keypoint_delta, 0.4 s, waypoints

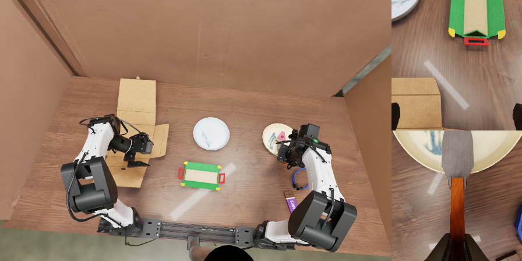R 399 813 269, 8 98 19, 93 0 -37, 11. L -179 790 275, 68 73 -6, -9 0 -100, 90. Camera 932, 2 90 44, 100 -2 0

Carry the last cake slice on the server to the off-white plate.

R490496475507501490486502498 L500500500500500495500500504
